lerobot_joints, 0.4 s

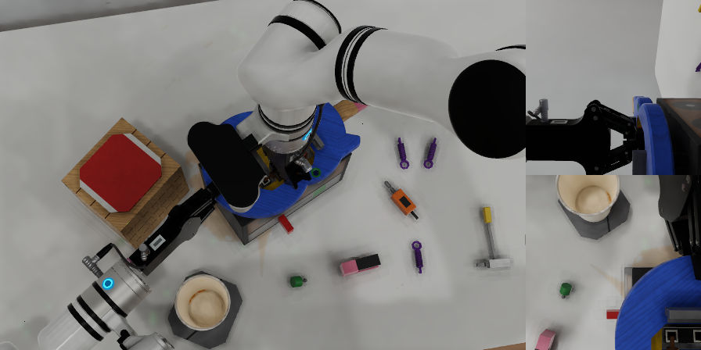R joints 103 89 -11 57 140 -55 112, 369 -68 156, -1 1 -100, 93 36 -1, 8. L joints -25 -110 164 28 -32 72 -287, 360 17 151, 54 -84 0, 0 0 -100, 18. Camera 109 15 1037, 28 -6 -96, -22 -97 0
{"right_j1.pos": 103.4, "right_j2.pos": 89.0, "right_j3.pos": -11.5, "right_j4.pos": 56.9, "right_j5.pos": 139.8, "right_j6.pos": -54.6, "right_j7.pos": 111.5, "right_grip.pos": 13, "left_j1.pos": -25.1, "left_j2.pos": -110.4, "left_j3.pos": 164.0, "left_j4.pos": 28.4, "left_j5.pos": -31.8, "left_j6.pos": 71.6, "left_j7.pos": -287.1, "left_grip.pos": 29}

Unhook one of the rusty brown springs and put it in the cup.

{"right_j1.pos": 99.6, "right_j2.pos": 85.7, "right_j3.pos": -8.9, "right_j4.pos": 57.5, "right_j5.pos": 141.7, "right_j6.pos": -54.1, "right_j7.pos": 106.3, "right_grip.pos": 0, "left_j1.pos": -25.1, "left_j2.pos": -110.4, "left_j3.pos": 164.0, "left_j4.pos": 28.4, "left_j5.pos": -31.8, "left_j6.pos": 71.6, "left_j7.pos": -287.2, "left_grip.pos": 0}
